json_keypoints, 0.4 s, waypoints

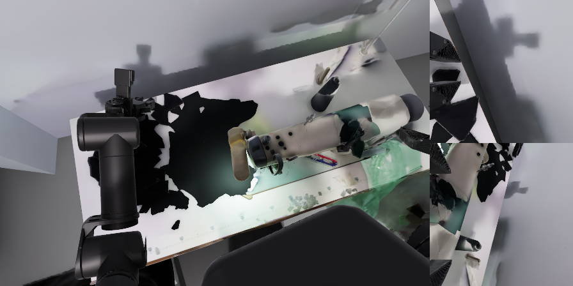R 261 -430 323, 73 33 -59, 39 -92 -4, 108. L 631 151 42, 59 -27 -76, -42 -91 0, 29. Camera 157 47 823, 31 -10 -95, -30 -95 0
{"right": {"points": [173.6, -469.8, 394.1, 236.7, -371.1, 325.1, 286.3, -488.9, 320.5]}, "left": {"points": [560.1, 183.5, 133.6, 620.4, 128.9, 42.1, 640.9, 173.6, 42.2]}}

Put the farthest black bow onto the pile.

{"left": {"points": [564.1, 180.6, 119.8, 624.8, 127.1, 28.2, 643.9, 168.6, 28.0]}}
